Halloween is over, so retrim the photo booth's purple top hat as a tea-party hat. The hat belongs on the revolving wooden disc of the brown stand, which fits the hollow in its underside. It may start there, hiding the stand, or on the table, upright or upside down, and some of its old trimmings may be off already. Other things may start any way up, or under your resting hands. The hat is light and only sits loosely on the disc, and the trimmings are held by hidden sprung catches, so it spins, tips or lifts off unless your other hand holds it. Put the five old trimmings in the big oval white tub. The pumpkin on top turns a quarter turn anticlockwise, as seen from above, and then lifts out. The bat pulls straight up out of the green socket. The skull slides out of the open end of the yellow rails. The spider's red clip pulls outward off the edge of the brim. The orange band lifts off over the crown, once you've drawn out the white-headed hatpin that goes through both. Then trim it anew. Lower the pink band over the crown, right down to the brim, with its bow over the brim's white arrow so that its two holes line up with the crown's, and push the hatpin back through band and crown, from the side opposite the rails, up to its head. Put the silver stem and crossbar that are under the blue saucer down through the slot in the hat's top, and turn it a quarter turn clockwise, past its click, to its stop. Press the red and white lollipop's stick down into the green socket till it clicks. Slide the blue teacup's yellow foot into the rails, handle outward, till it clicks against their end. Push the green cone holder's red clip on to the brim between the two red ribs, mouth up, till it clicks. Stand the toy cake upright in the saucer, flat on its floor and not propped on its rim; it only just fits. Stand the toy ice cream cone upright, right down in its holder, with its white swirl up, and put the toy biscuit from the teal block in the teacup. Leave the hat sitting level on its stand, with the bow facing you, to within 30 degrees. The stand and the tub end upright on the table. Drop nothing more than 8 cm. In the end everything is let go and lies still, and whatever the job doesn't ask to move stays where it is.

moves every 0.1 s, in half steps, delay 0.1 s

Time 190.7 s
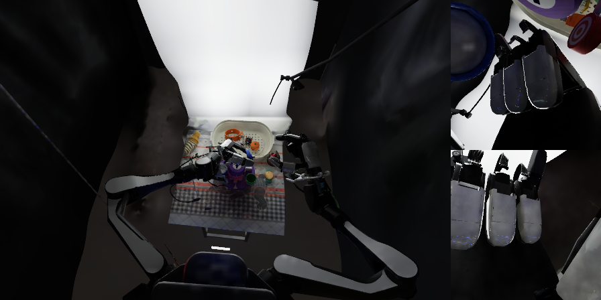C559 R542700372405487527470544416061 L522740387599514503490550586069

R456620509470506501505
R462622507469506500500
R469622500469506497500
R475624494470506495500
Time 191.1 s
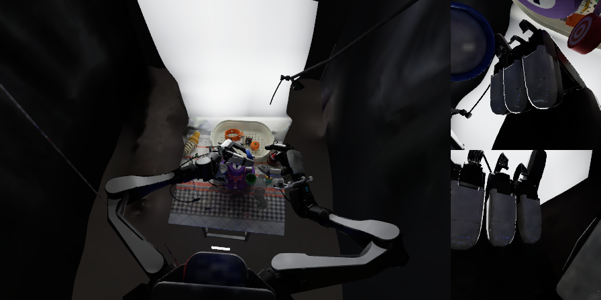C559 R536722375406495535465529411062 L522740387599514503490550586069

R483624486470510495500
R489624483470512495500
R495616474470512495500
R500608469472512497500
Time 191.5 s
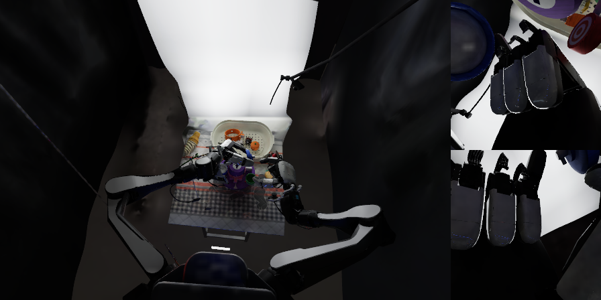C559 R534745373409506542459513410062 L522740387599514503490550586069

R507582473477512497500
R512560477482512496500
R506530486492508497500
R501510493
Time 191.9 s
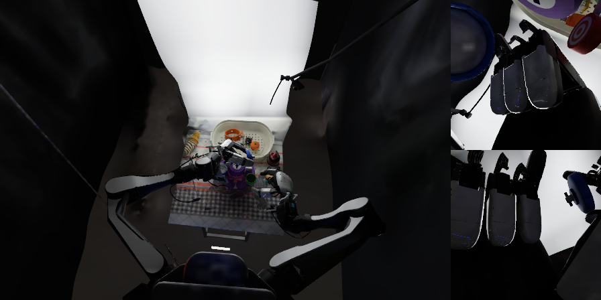C559 R536760368413515547452501412062 L522740387599514503490550586069

hold
hold
hold
R483502503497502500500
R472504508
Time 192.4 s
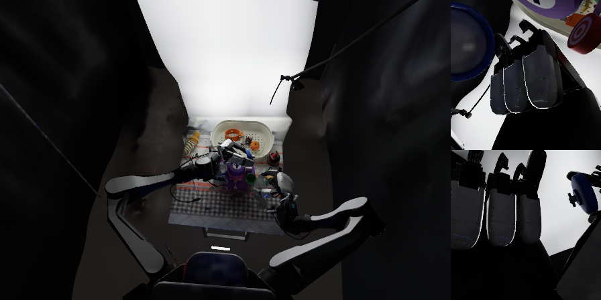C559 R537761368415517549450502413062 L522740387599514503490550586069

R467502507
R472504505500502503500
R479504507
R479502510
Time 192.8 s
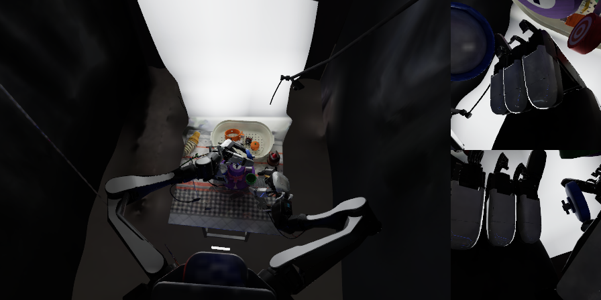C559 R532762370415517550449501414062 L522740387599514503490550586069

R484502507
R486502506
R489502508
R487502510
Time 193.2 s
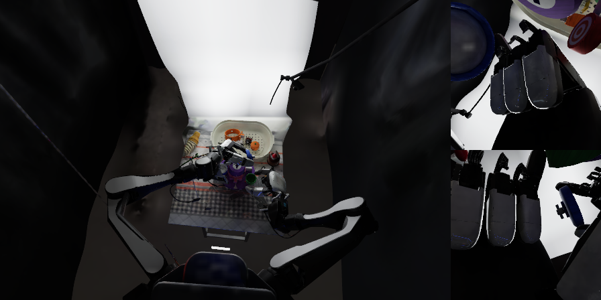C559 R529762370415517550449501414062 L522740387599514503490550586069

R486502508
R491502506499500501460
R497500503499500501460
R501500501500500500460
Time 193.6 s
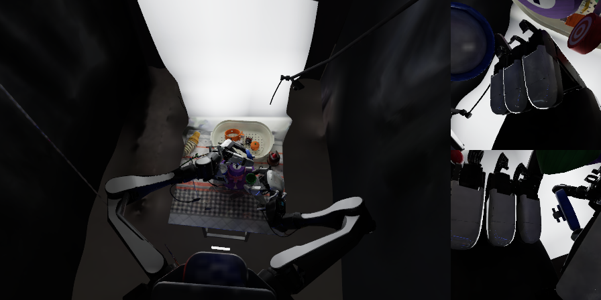C559 R527762371415516550449501414051 L522740387599514503490550586069

R501500501500500500460
R501502501500500500460
R500500503500500500460
hold
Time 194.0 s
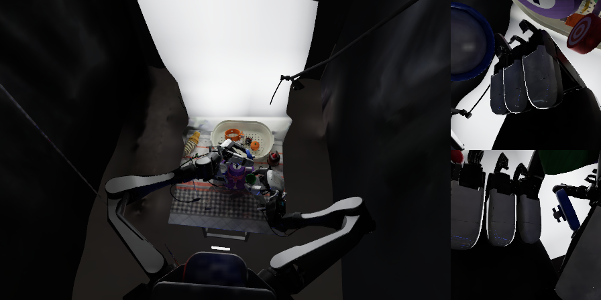C559 R527762372415516550449500414047 L522740387599514503490550586069

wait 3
L503508497506508514490
L506514494511516528490
L509508494515524538490
L510498496519530543490
L511490500519530543490
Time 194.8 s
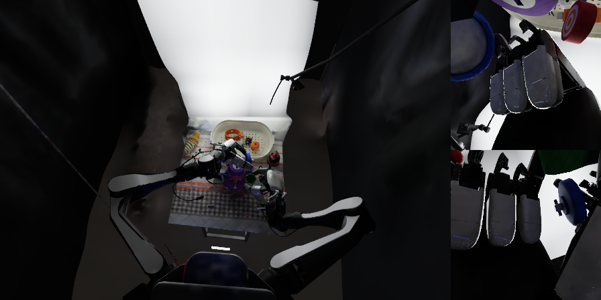C559 R527762372415516550449500414047 L521743386594533494491543590069

L511488503518530544490
L514488506517530545490
L517486506518532547490
L520488506518532547490
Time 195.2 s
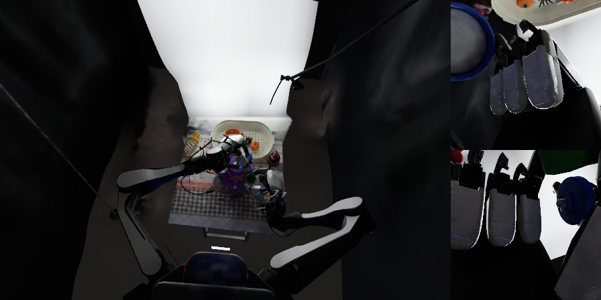C559 R527762372415516550449500414047 L520743387571567480502526596069

L521490504517532545490
L521494502515532547490
L517496500515530547490
L513496499515530550490
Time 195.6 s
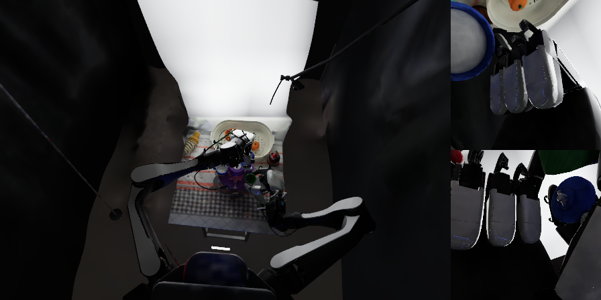C559 R527762372415516550449500414047 L520742388539590478516518597069

L507496496515530550490
L500494494515530550490
L490494493515530550490
L480494494511526545490
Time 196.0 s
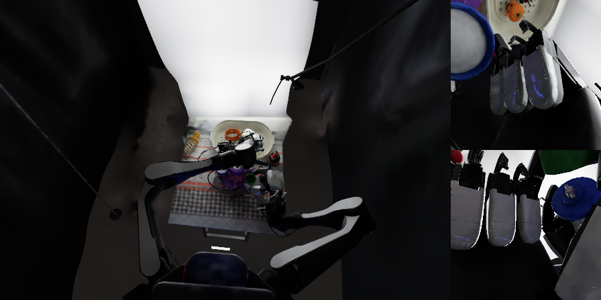C559 R527762372415516550449500414047 L519742388500599484531516594069

L475496494509524541490
L469500497508520534490
L465506495508518531490
L477526494504510518490
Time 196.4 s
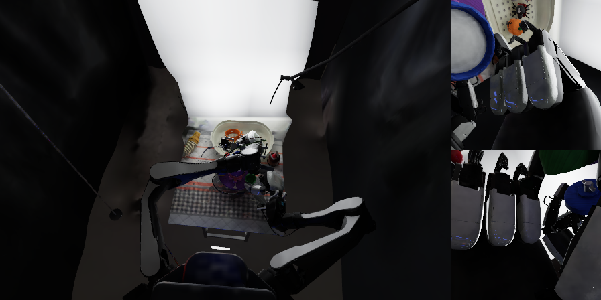C559 R527762372415516550449500414047 L513740389471595493541519589069

L487544498501504507490
L493534501
L494514500
hold
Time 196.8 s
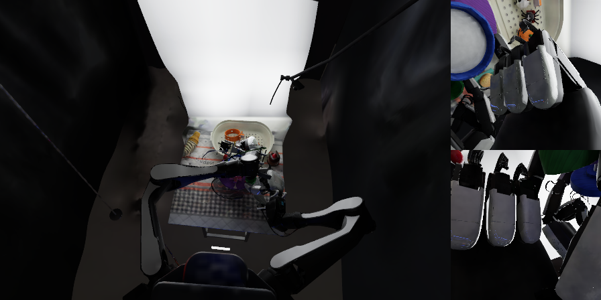C559 R527762372415516550449500414047 L511747388465593495543521588069

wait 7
L503504500
L506508500
L507512501499502501490
L508512500
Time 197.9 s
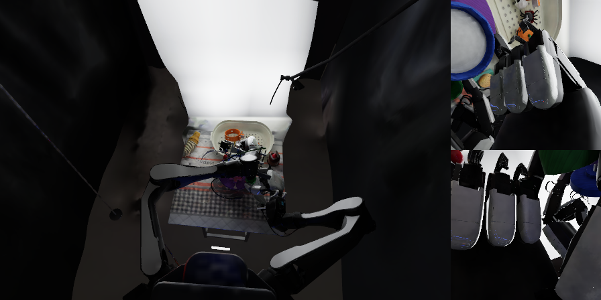C559 R527762372415516550449500414047 L511746388465594496543520588069

L506510497
L503508497
L503504497
L503504497
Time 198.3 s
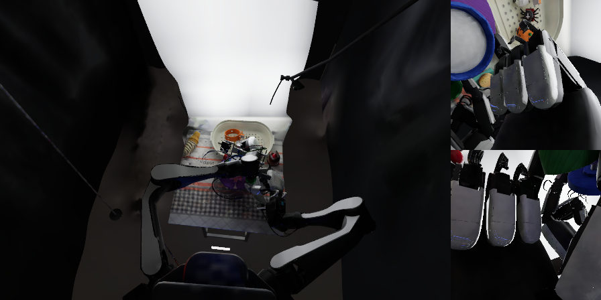C559 R527762372415516550449500414047 L512747388465594496544520588069

L503504497
L503504497
L503504497
L501504499
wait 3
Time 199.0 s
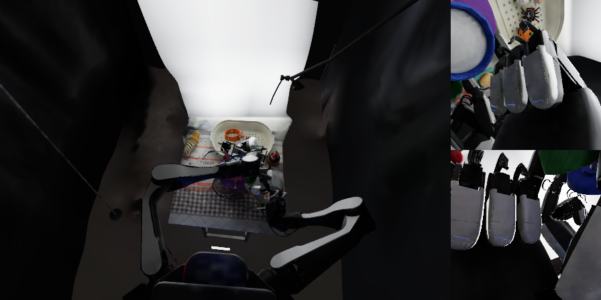C559 R527762372415516550449500414047 L512748388465593496544520588069

hold
L499504499
L497506500
L497506500
L499504501
L499504501
L499506501
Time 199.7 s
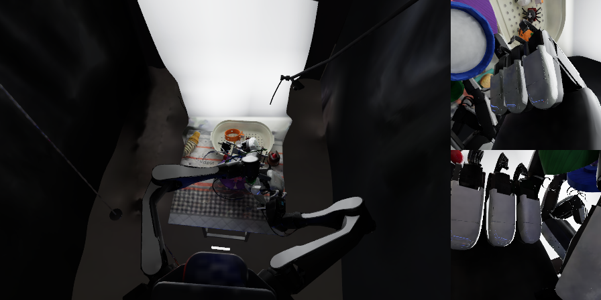C559 R527762372415516550449500414047 L512749388464593496544521588069

L499506501
L500504503
L500504503
L500504503501500499490
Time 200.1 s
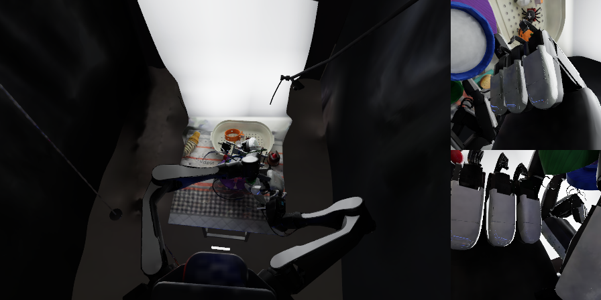C559 R527762372415516550449500414047 L512749389464593496544520588069

L499504501509500497490
L499504499514500497490
L497506497520502497490
L499506496518502496490
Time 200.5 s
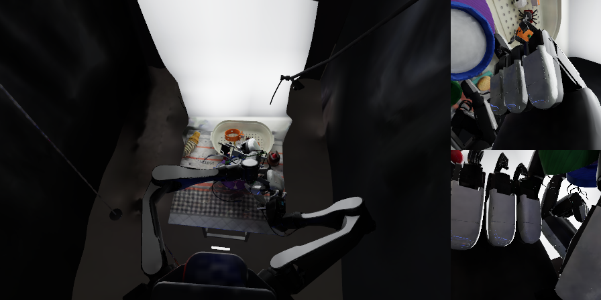C559 R527762372415516550449500414047 L512750388466594501543514589069

L497508497514502497490
L497508497511502497490
L497506497510502499490
L497506497510502499490
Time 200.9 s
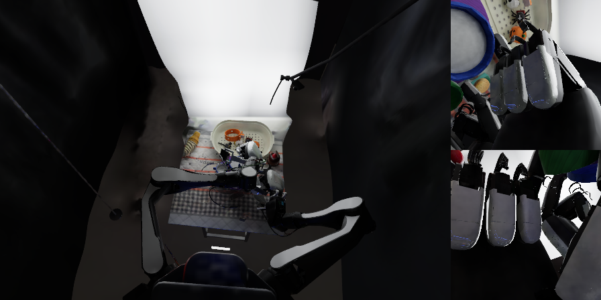C559 R527762372415516550449500414047 L512751388468594511543505590069

L499506499507500499490
L499506499
L499504499
L499504499
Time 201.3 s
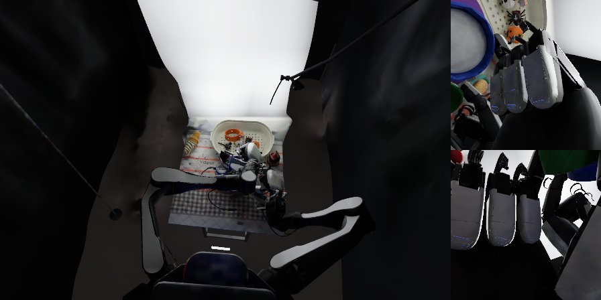C559 R527762372415516550449500414047 L512751388468594515544500590069

L500504500
L500504500
L499504499
L499504499
L500504500
L500504500
L499504499
L499504499
L500504500
R507500507500486500490 L500504500499510499490
R515500516500470500490 L499504499499520499490
R520502523500462497490 L497504500499526499490
R525500529501462493490 L497502500499526499490
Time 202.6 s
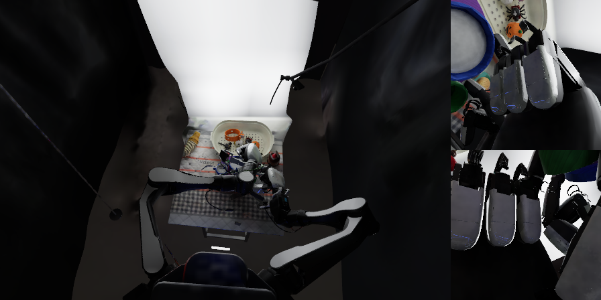C559 R528762373409515539460499408047 L512751388469593518551501586069

R524502530503464494490 L497502500499526499490
R522502531501464496490 L497502500499526499490
R519502534501464496490 L497502500499526499490
R519502537503464494490 L497502500499526499490
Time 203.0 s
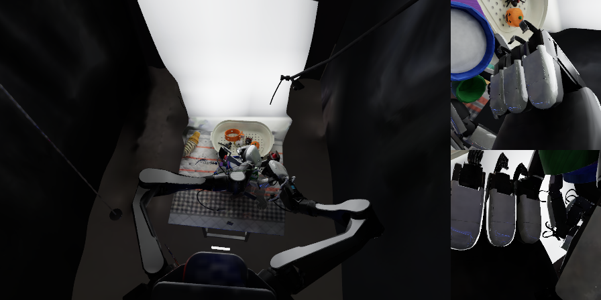C559 R530762377402515513486498401047 L512751388472593522565501576069

R517502537503464494490 L499502499500526497490
R514504537506464494490 L499502499500526497490
R511504540506464494490 L499502499499526499490
R509504541506464494490 L499504499499526499490
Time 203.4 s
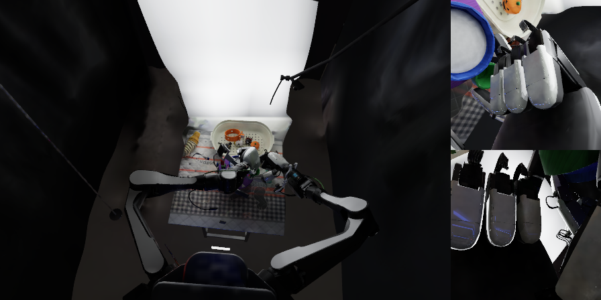C559 R532762382402515487513498401047 L511751388476593527577501564069

R507504538506468494490 L499504499497524497490
R502504534506472497490 L496504499497520497490
R500502528504476499490 L496504499497516497490
R500502525504478499490 L496504499499514499490
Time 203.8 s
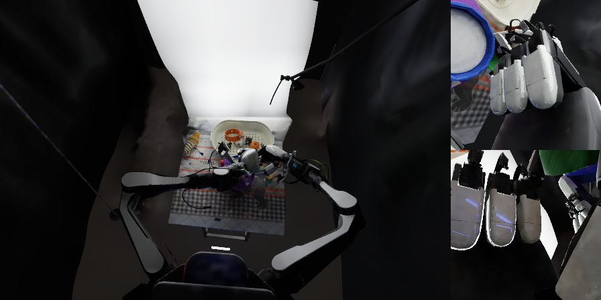C559 R532762387407516467534498406047 L512751388481593530586501551069

R497502523504480499490 L497504497499514499490
R496502521504480499490 L497504497499514499490
R496502518503482500490 L496504499499510499490
R497500514503490500490 L496504499
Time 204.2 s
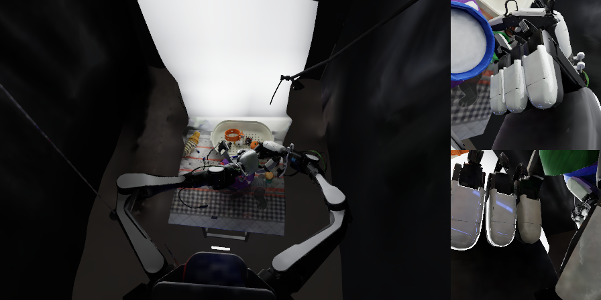C559 R532762390413517454547499412047 L512751388484593532591501542069

R497500508 L496504499
R497500503 L497504497497490500490
L499504499497478500490
L500502500500482503490
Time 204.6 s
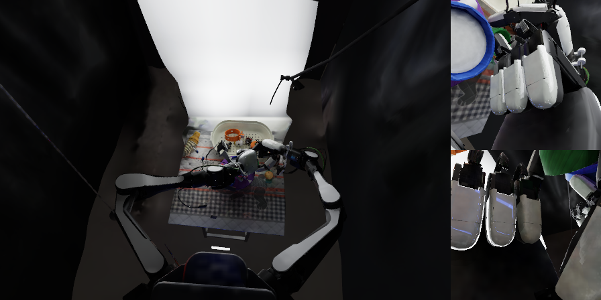C559 R532762392414517451549500413047 L511751388485594530589500545069

L503500497501494504490
hold
hold
hold
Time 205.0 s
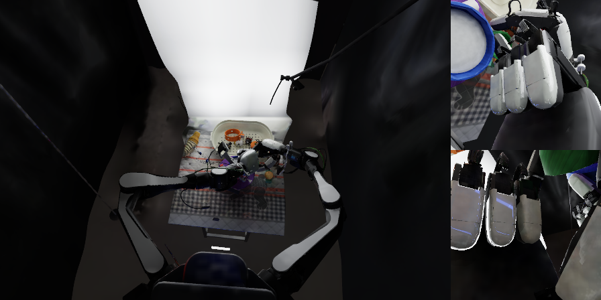C559 R532762392414517451549500413047 L512751387482593531587501549069

hold
L501500499499500499529
R499500499 L500500500499500499529
L506472492500500500524
L509444486503500500514
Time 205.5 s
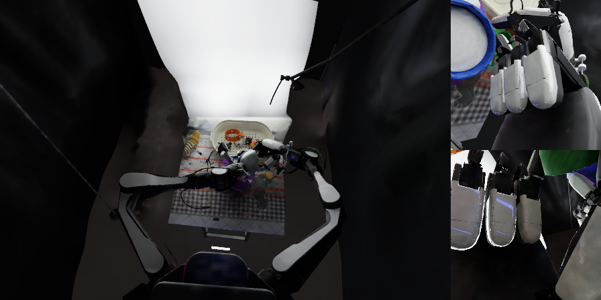C559 R532762392414517451549501413047 L512751387482594529587502550079

L497434491500492497509
L493438496496488493507
R503502489500514500490 L463460511490472490506
R504500479500528500490 L440478525486460486505
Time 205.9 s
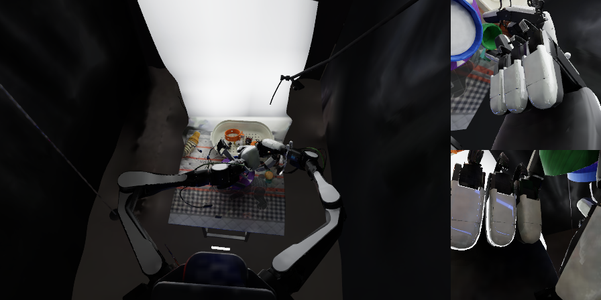C559 R531762392414517453548502412047 L511742385483596524583501555086

R506498466494536500490 L418490536483450486500
R506498466493538501490 L409494541482446484500
R505498468494538503490 L406494544485444481500
R503496466494538503490 L409496541486442480500
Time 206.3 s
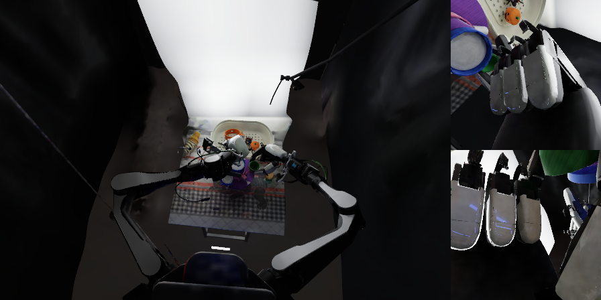C559 R532762388405518474527503404047 L499741389489599506562502578086

R499496465494538503490 L410498540487442481496
R498496466494536503490 L410498540490444482500
R493496467494536506490 L413500540492444480500
R492496469496536504490 L413500537493442479500
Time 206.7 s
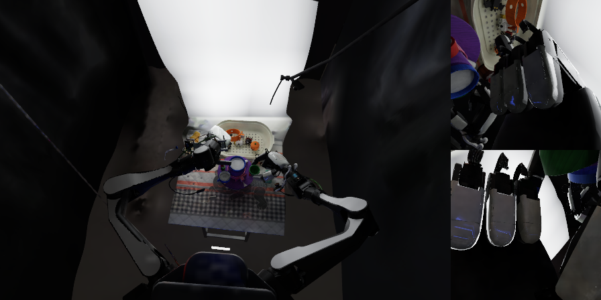C559 R532762383402518495505503400047 L486741394502600495534504594086

R489496469496538504490 L415500539493442479500
R488494470497538506490 L416502537495442480500
R485494470497536506490 L418504539497442480500
R483496472497536506490 L418506539499442482500
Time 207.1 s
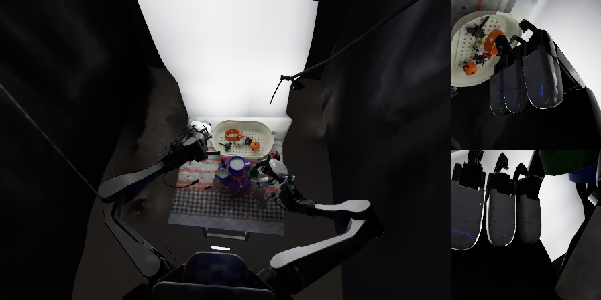C559 R531762378404519522477502403047 L471742401523597494492508599086

R480496472500536506490 L420508542499442482492
R479498473500538506490 L420512542502440482492
R485498484500524506490 L426520544503440483492
R490498493500508503490 L430528546502442484495
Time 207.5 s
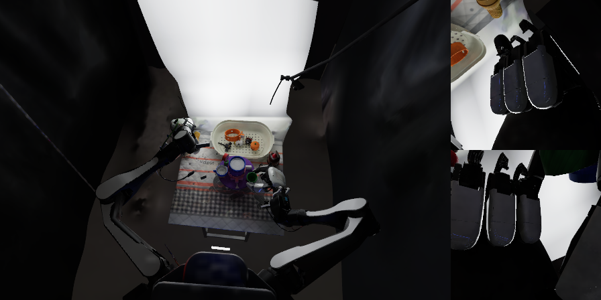C559 R528762373412517544455501411047 L459744409539592506456513589081

R497498497 L451550548500444486500
L477568551500444489500
L510590538496456490500
L535602527494466489500
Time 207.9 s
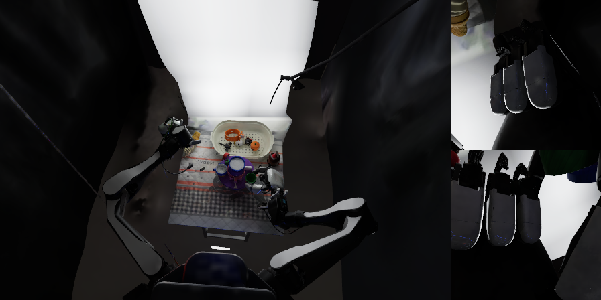C559 R527762373413517546454500411047 L450754418544587524426519565078

L530594519497468489500
L515582516500466492500
L489550517503468494500
L470528515506470497500
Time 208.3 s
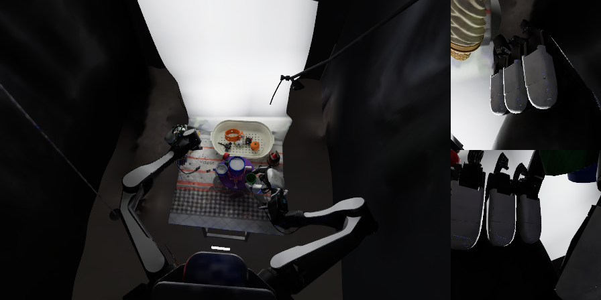C559 R528762373413517546454501411047 L455771422545583533415528545078

L474508511506482500500
L486500506501494501500
L496498501
hold
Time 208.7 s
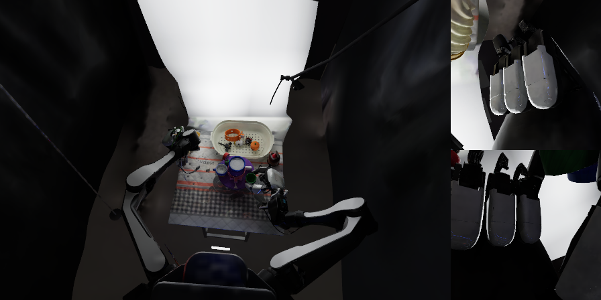C559 R528762373413517546454500411047 L451773423542581540411528536078

hold
hold
R500500500500500500527
R500502500499500501527
R524496488499500501522
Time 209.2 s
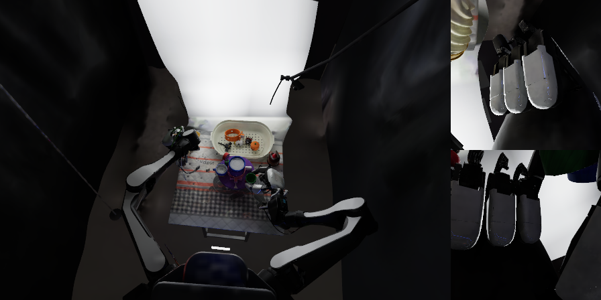C559 R528762372413517546454500411050 L451773423542581540411528536078

R550492474500500500512
R565494478502496490508
R565496489503492483506
R548496515505480473500
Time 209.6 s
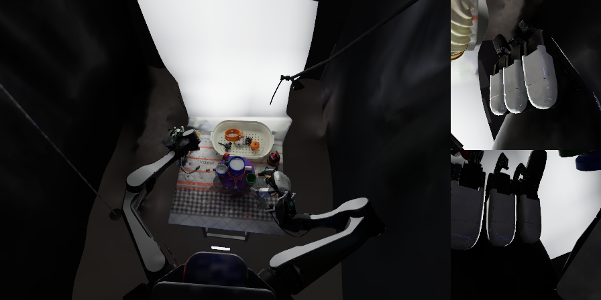C559 R535761368412517544456500410061 L451773423542582540411528536078

R534498537505470465500
R533478546506464460500
R536462543505460459500
R556448526502462453500
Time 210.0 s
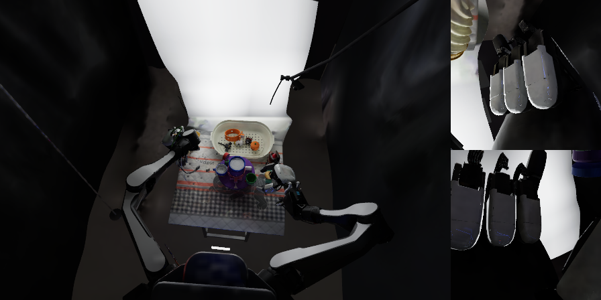C559 R539760373410537523479509403062 L451773423542582540411528536078

R575442513503466449500
R589452508509472446500
R595464511513478445500
R570484523520478446500
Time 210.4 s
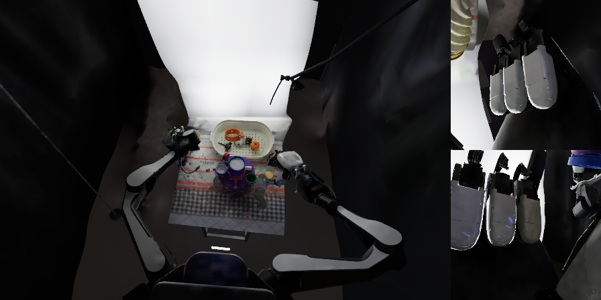C559 R550750375423564504508516402062 L451773423542582540411528536078

R546494536526474452500
R511508537526464461500
R487518535526458463500
R469528531523454466500
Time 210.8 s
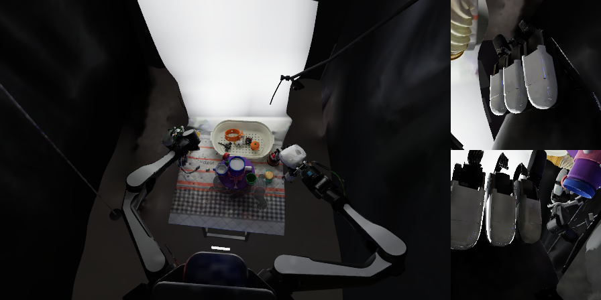C559 R558750380447585503534525409062 L451773423542582540411528536078

R459536524517450469500
R457548514514448469500
R459554509512448469500
R466560502507450470500
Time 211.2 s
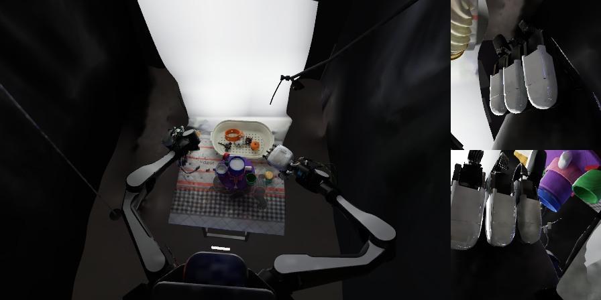C559 R552756384466594500567524430062 L451773423542582540411528536078

R472562503507452470500
R487556504506460472500
R499550507506468472500
R515536516507480473500
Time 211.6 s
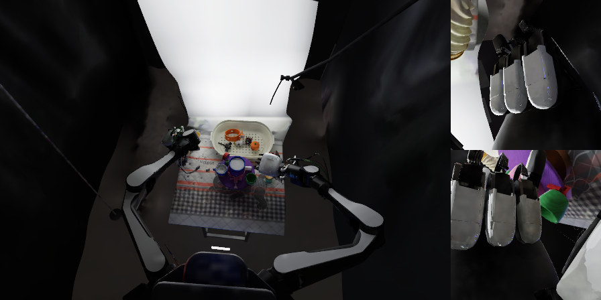C559 R548767384487599497588510454062 L451773423542582540411528536078

R527524521507488476500
R520510517504494487500
R508502509
hold
